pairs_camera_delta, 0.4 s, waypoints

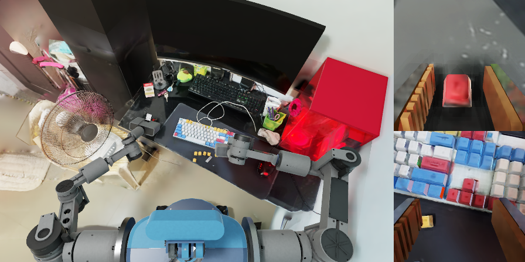R 154 76 1091, 4 -10 99, 100 8 -3, 39. L -251 -64 1282, 22 -37 90, 96 27 -12, 27. Camera 1143, 1 -45 -89

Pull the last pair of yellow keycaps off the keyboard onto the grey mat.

R: grip=+1 | L: position x=+14 y=-18 z=-39 rotation rx=-0.1 ry=-0.2 rz=-0.1 grip=-1
